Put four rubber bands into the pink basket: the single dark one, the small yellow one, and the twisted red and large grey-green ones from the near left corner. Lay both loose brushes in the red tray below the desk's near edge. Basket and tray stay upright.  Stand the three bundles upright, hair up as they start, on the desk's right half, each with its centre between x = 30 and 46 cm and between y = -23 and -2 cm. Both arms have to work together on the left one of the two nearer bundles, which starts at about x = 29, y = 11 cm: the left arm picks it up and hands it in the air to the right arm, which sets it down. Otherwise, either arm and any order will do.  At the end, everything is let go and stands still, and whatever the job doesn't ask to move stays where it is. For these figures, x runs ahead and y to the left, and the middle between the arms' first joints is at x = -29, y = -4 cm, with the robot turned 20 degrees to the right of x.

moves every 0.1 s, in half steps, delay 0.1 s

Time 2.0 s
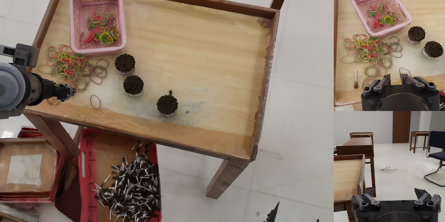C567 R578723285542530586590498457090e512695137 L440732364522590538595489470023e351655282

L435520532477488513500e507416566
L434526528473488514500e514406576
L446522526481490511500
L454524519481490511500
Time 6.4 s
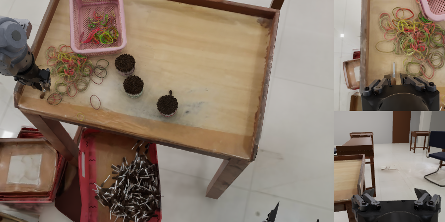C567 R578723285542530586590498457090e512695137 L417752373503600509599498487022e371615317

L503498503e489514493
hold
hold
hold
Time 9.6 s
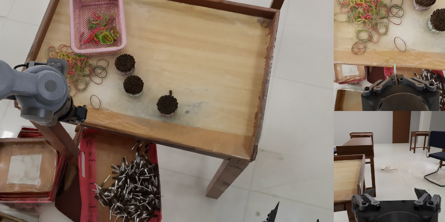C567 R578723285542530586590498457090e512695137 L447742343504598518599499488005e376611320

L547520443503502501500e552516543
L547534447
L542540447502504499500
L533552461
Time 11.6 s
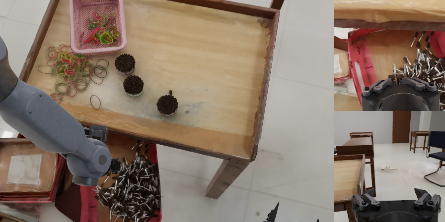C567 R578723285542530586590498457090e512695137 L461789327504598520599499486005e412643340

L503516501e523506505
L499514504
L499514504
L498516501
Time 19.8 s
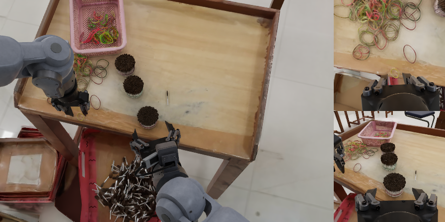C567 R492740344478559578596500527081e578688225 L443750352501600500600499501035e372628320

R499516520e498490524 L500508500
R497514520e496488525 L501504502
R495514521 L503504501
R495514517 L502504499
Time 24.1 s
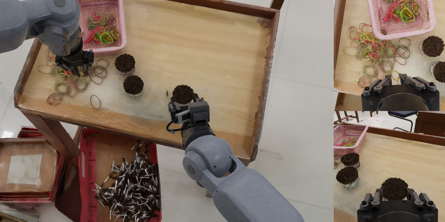C567 R515740366488560579599499516047e580679236 L447734375499600508600501501019e378626325

R566488547503508501500 L522484579508500499500
R544488533503506501500 L513488555
R543490531503506501500 L514492552
R547490536501506502500 L518496563506500498500
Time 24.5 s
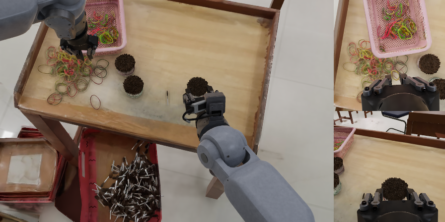C567 R525740372491560580599499512047e580677237 L450732387499599512600501500019e383626328

R566486547503508501500 L522494579508498499500
R542486534503506501500 L514494552
R541490532502506499500 L516496552504500499500e527514516
R546490539503506501500 L518502563506500498500e534518518
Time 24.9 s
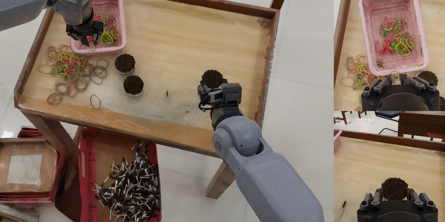C567 R536740378494560580600499508047e580675239 L452732398499599515600501501019e390626332

R562488544503508501500 L521504575508498497500
R545488531502506499500 L516500552
R531494527503504501500 L510514535504500499500
R525502527503504501500 L510528528504500499500
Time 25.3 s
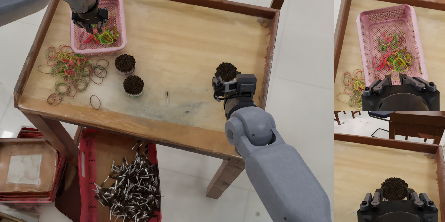C567 R546740384498560580600499504047e580674241 L454734409499598518600500501019e396628336

R534504528502506499500 L509530524504500501500
R526498525 L507524521
R515494518 L509514514
R508500512503504501500 L507512508
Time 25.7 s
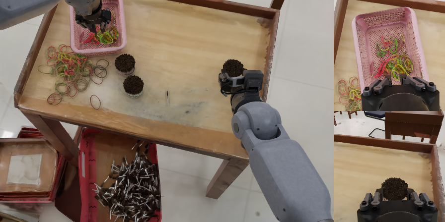C567 R551743387500560580600499501047e578674244 L455740413499598520600501501019e400631337

R500504511 L506512506504500499500
R494508508 L506514504
R498508507 L507514502
R498508507503502501500 L507512502
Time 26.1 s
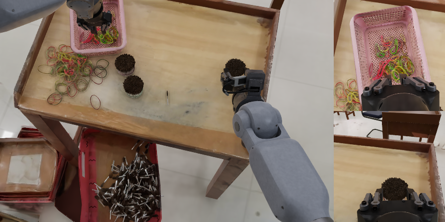C567 R553744389501560580600499499047e577674244 L455743414499598521600501501019e401632337

R496510508 L508510504
R496506506500502500500 L508506504
R495500504 L506500504
R494498502 L508498504
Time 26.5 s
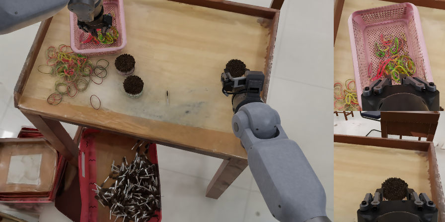C567 R553746389502559581600499498047e576675245 L455745414499598521600501501019e401633338

R496498501 L508496504
R496498501 L508496504
R496498501 L508496504
R494498502 L508496504
R494498502 L507496502
R496498501 L505496502
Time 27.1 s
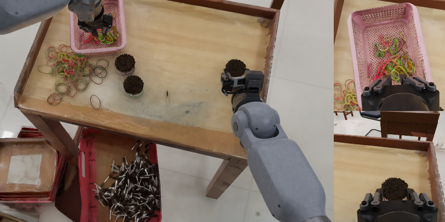C567 R553746389502559580600499498047e576675245 L456745414499598521600501501019e402633338

R496498501 L505496502
R496498501 L504496501
R496498501 L503498501
R496498501 L503498501
R496498501 L503498501
R496500501
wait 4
R500500500500500500525 L500498500502500499514
R500498500500500500525 L500498500502500499512
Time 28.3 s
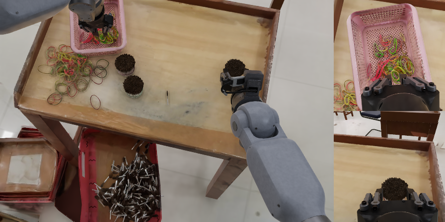C567 R553746389502559580600499498050e576675245 L456745414499598522600500501020e402633338

R500498500500500500519 L499498498500500500509
R501498502502500499505 L498500501
R499478475 L496466495496494499500
R498458448 L494432489493488498500
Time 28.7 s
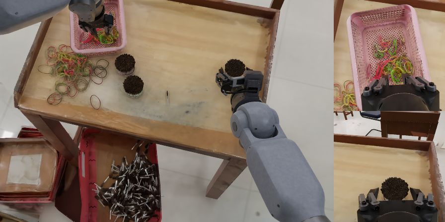C567 R553746389502559580600499498071e576675244 L456744414499598521600500502030e401632337

R482452443499498503500 L483434476495484498500
R459456451497496503500 L469460454493484498500
R452460454 L458478436491484499500
R444474467494496500494 L459490438493486498527
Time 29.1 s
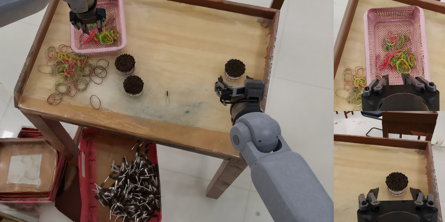C567 R550739378502561579600499498071e582674237 L451734407498599516599500513030e394629334

R431488480489496500494 L460502436495490498527e439512467
R420486490489494500487 L459510432493490498519e440516464
R446486496496496499487 L472508453495494498505
R452488496496498499487e496480525 L474508452495494498500
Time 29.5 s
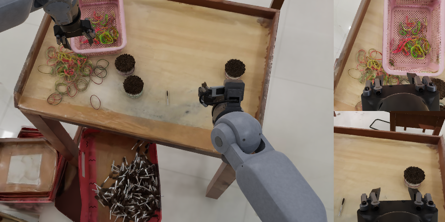C567 R537737373500567574600499501061e581674238 L443733396499599513598499521056e383630328

R443494490492498501487e492476532 L465508443494490500500
R425490491491494499487 L453512434494488500500
R449494493495496498487 L472510453495494498500
R450500492494496500487 L472514453495494498500
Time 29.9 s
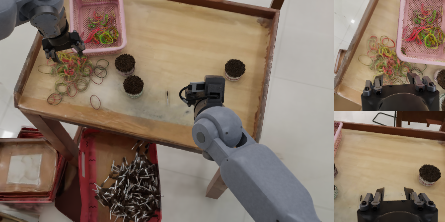C567 R526737371499571571600500502043e579672244 L437735386499600510596499527056e375631322

R445510488489498500487e486474537 L467518444494490500500
R428510490489496500487e479468548 L456524435492488501500
R458504496494496496488 L472518453496494499500
R471514496493498498492 L476522462496492499500
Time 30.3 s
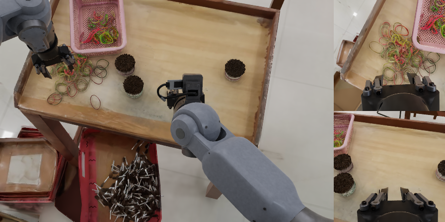C567 R514738369497575566600500504026e575669251 L430738376499600506594499533056e368634316

R475522494491498499500 L479526465495492498500
R466520495493498498500e484474531 L475528465493492498500
R476520494493498498500e490466531 L478524469496492499500
R489510500 L487518477496494499500
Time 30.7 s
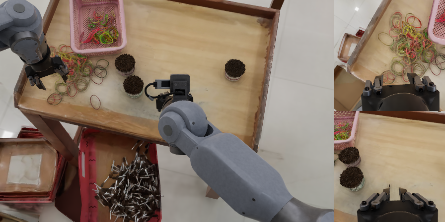C567 R507743367496579561600500506021e572668255 L427743371500600504592498538056e365634313

R494510502497500499500 L489516481494496500500
R492512501 L490516484494496500500
R491512499497500499500e493478517 L491516486496496499500
R495514498496498499500e496474518 L491514486496494499500
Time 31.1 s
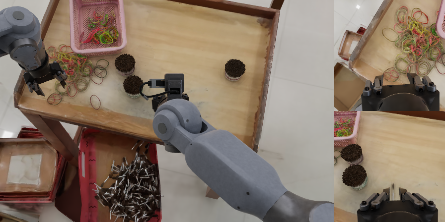C567 R505745367496581559600500506021e570666258 L425746368500600503592499540056e364633312

R497506503 L491514486494494500500
R499508503 L491514486494496500500
R494508500497500499500 L492512488498498501500
R496506499e497488510 L495508491
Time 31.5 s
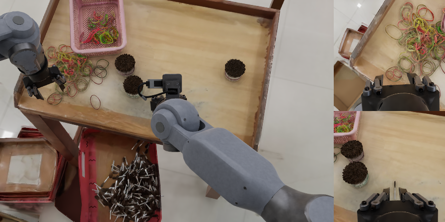C567 R504747367496582558600500507021e569663260 L424748367500600503591499542056e364633311

Re500486506 L496504495
R506496504 L496502495
R503496503 L496502495
L497502497
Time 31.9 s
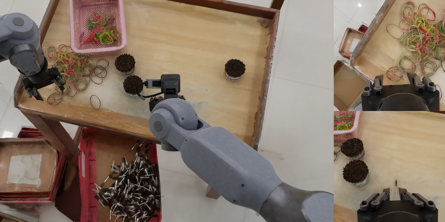C567 R504748367497582557600500507021e568662261 L424749366500600502591499542056e364633311

L497502497
L496502495
L496502495
L497502497
L497502497
L497502497
L497502497
L496502495
L499502496
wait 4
R501504502
R504510505
R506510506
R505510502
R500510500
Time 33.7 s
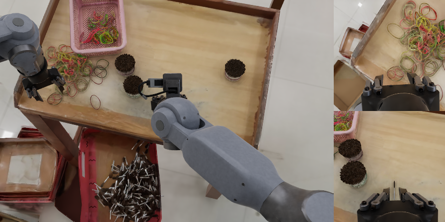C567 R505749368497582557600500507021e568662262 L424749366499600502591500542056e364633311

R500512500e499494504
R498512501e498492505
R501510502
R501508502
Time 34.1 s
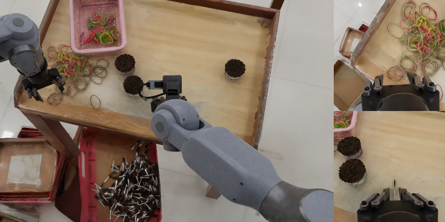C567 R504751367496582557600500507021e568661262 L424749366499600502591500542056e364633311

R500510500
R500512500
R500500500
R500500500
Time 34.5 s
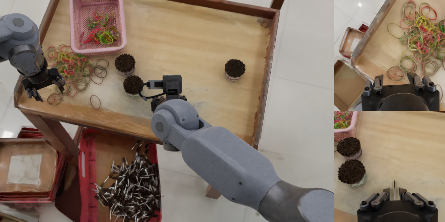C567 R504751368496582558600500507021e567661262 L424749366499600502591500542056e364633311

hold
hold
hold
L500506500497502499500
L500512500497506499500
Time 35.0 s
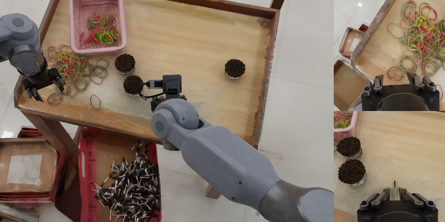C567 R504751368496582557600500507021e567661262 L424749366500600502591499542056e364633311

L502516499497506499500
L502514499497506499500
R500502500502500499494 L501510502
R500506500502500499494 L499508503
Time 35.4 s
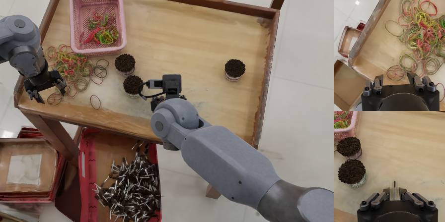C567 R504751368496582557600500507020e567661262 L424751365501600500592499539056e365634312

R499506498500500500489 L501504502500502500494
R499504498500500500491 L499502503500500500494e504492505
R499504496500500500492 L499502503500500500487e504492505
R497502497500498500495 L498502501500500500487
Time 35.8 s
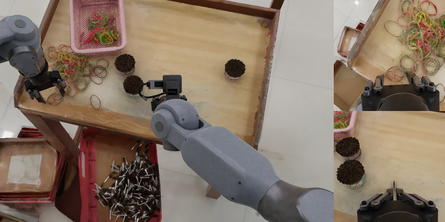C567 R505751369497582558600499506005e567662262 L424752365501600500592499538051e365633313

L500502500500500500487
L499500498500500500487
L497498499500500500487
L497500499500502500494
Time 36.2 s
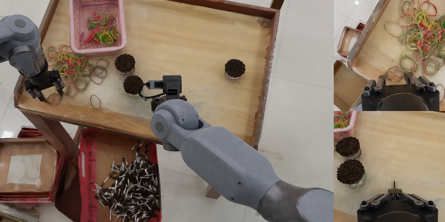C567 R505751368497582558600499507002e567662262 L424752366501600500592499539042e365633313

R499502498500500500504 L498500501500500500494
L500500500501500502494
L500500500501500502504
hold
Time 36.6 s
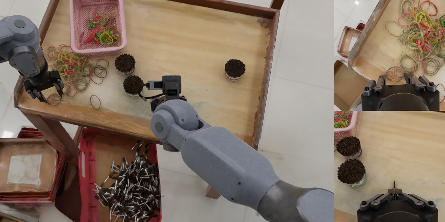C567 R504751368497582558600499507002e567662262 L424752365501600500592499539042e365633313

hold
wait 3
R483480483498494501500 L504480511
R468460465498488501500 L510460522503502501500
R453452457501486502500 L519448536
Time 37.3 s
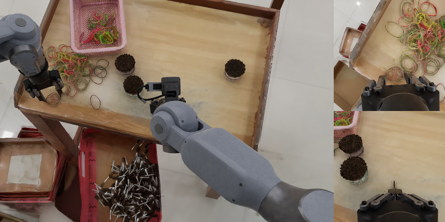C567 R503750365495582557600499509002e568661262 L424750366499600500593500538042e365633313

R448456457503486501500 L521450535504500501500
R448462455503486501500 L523454534504500501500
R449470452502488499500 L525458540504500499500
R448478451500490500500 L525462546504498499500
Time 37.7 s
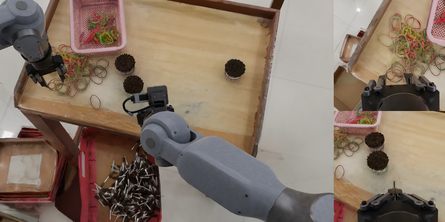C567 R493744356490582556598499518002e571658260 L427740373498600504593500537042e366635314

R444484450501488502500 L523464547504498501500
R444490450501488502500 L526470550
R448498449500488500500 L528476554504500499500
R446500449500488500500 L528480554504500501500
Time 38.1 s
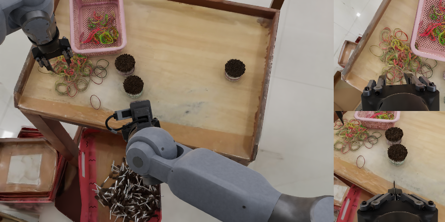C567 R483742345486582555597500526002e571659260 L432734382497600507593500537042e371637318

R446512451503488501500 L525482557
R450526454503486501500 L529486558504500501500
R453534453500486500500 L525488559506500500500e539482533
R463544467500492500500 L527492556506500500500e542474534
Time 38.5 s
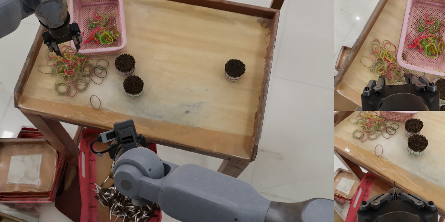C567 R474746336481582554594499534002e570663260 L438732392496599510593500536042e378639324

R470558477e479554488 L523494560505500502500
R481566481e478562480 L525498557
R487570488 L525498557505500502500
R493570498 L523498558507498502500e547490526
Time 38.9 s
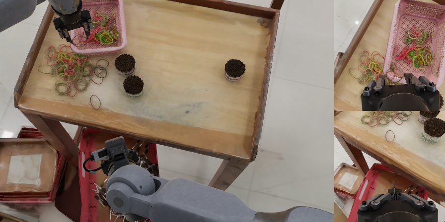C567 R469758330480582554593499536002e566672258 L443732403495599512594500535042e387636331

R499572503 L527498556e550488527
R501572504e480554473 L521506554505500502500
R501572504e480560467 L518518549507500502500
R503570501 L517526541
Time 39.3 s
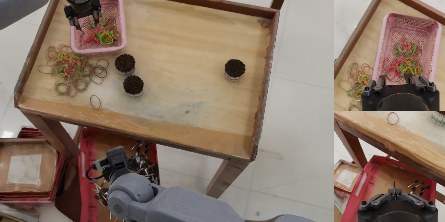C567 R467772329479582554593499537002e562679255 L449733413494598517594500535042e396636335

R505540507 L507518525
R503532508 L502518516503500501500
R499534509e484532480 L500522511
R502538506e484538474 L502526506503500501500
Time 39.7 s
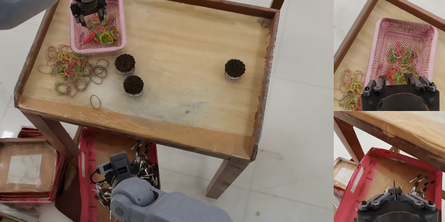C567 R468782330480582554593499537002e559685252 L451737418493598518594500535042e402638337

R501530504 L502522506
R503516508 L500514506
R501512508 L499512504
R498512507 L499510504
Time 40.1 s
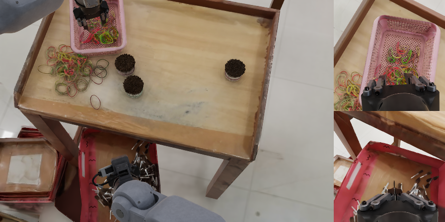C567 R468788329480582553593499536002e557690248 L451741419493598519594500535042e403639338

R499514504e492520484 L498512501503500501500
R500512506e491522480 L499512503
R501514504 L500512500
R505512509 L499510503
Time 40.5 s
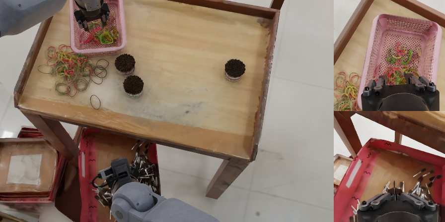C567 R467791329480582553593499537002e555693246 L451743419492598520594500535042e404640338

R503504508 L499506503
R500498506
R498496505
R498496507
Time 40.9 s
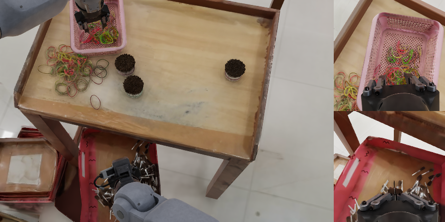C567 R468792329480582553593499536002e555694246 L451745419492598520594500534042e404641338

R498496507
R500496506
R502498506
R502498506
R502498506
R501496504
R501496504
R501498504
R501498504
R501498504
R499496504
R499496504
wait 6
R503500501500500500518 L500500500500500500514
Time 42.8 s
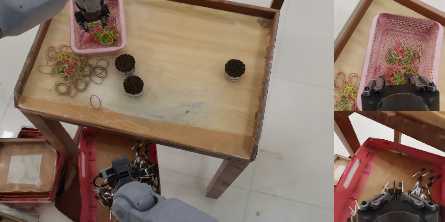C567 R468792330480582554593500536002e554694246 L451745419492598520594500535042e404641338

R502500499500500500518 L500500500500500500512
R500500500500500500514 L500500500500500500509
hold
R500466500505500502500 L501476497
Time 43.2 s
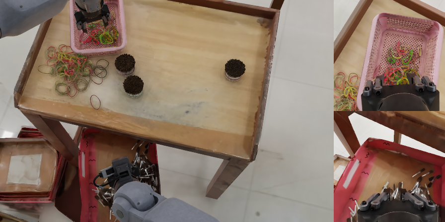C567 R468792330480582554593499536019e555694246 L451745419492598520594500535053e404640338

R500432500510500505500e531500474 L501452497497502499500
R499400503515498507500e543498466 L506438475497506497500
R495388498516498509500 L506438451495508498500
R492398496513498508500 L507466438495506498494
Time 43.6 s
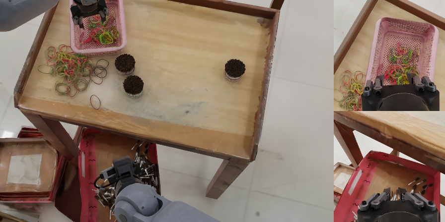C567 R469778331477577560593499536019e561693242 L450736416493598519594500533053e400637337

R496412499513498506500 L513488440497506497494
R497422499512498504500 L509502435496506499491
R499450498508500504500 L505502456496504499494
R500448500508500504500 L505506456
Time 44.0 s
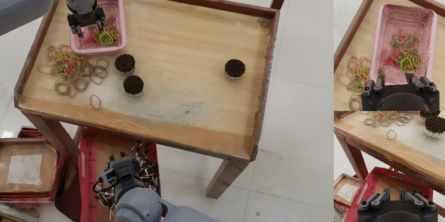C567 R468761331474571566593500537019e567690239 L451733405495598517595500530045e392635333

R506438500510500505500 L502508446497502499500
R505422502513498506500 L502510435496506499500
R504450501508498504500 L503508454496504501500e487488492
R516452503508500504500 L503508454496504501500e487486494
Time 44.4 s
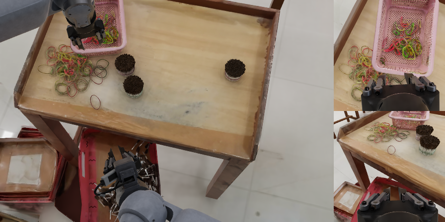C567 R469749331471566570593500538019e571687237 L451734396496599515596500529043e387635331

R529444504512500504500 L503506448
R534430507515498505500 L503508437497504499500
R520456501508498504500 L504506458
R529464504508500504540 L504510458496504499500
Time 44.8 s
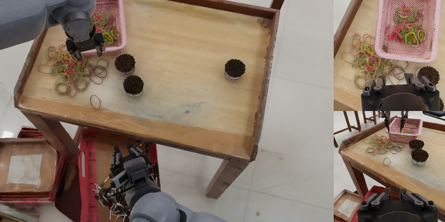C567 R474739332469560574592500538019e578683234 L452735387496599514596500527043e384633329

R544462505510498505540 L503516448
R565456511515500505540 L502520435496504499500
R541472507510500503531e526488465 L503514456
R540480505507500502520e523490462 L501516461
